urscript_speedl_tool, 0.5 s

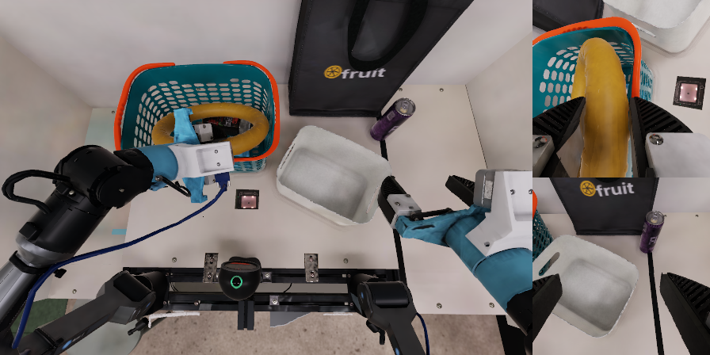R 256 374 95, -3 65 76, 100 1 3, 94. L -96 456 191, 42 78 47, 11 47 -88, 38. Camera 692, 0 96 27, 100 0 0

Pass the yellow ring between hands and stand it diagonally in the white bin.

speedl(in_tool([0.013, -0.023, 0.014, 0.10, -0.04, 0.05]), a=5) # right
rq_move(48) # right
speedl(in_tool([0.021, -0.023, -0.036, 0.16, -0.01, 0.13]), a=5) # left
rq_move(255) # left
